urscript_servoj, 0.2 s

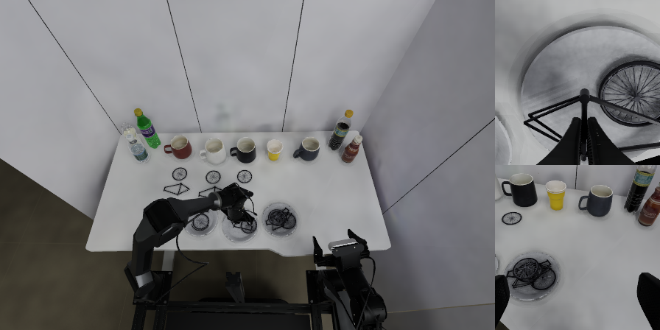R joints 2 -1 -30 2 63 -9, 102 -285 273, 88 12 -47, 17 -98 8, 100. L joints -52 117 -75 2 54 -31, 231 14 47, -4 2 -100, -40 -92 0, 4. Camera -122 -43 1077, 51 1 -86, 1 -100 -1
servoj([0.0396, -0.0182, -0.5197, 0.0413, 1.1057, -0.1497]) # right
rq_move(0) # right
servoj([-0.9035, 2.0400, -1.3113, 0.0368, 0.9458, -0.5473]) # left
rq_move(246) # left

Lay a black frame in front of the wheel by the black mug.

servoj([-0.9030, 2.0234, -1.3245, 0.0298, 0.9723, -0.5425]) # left
rq_move(255) # left
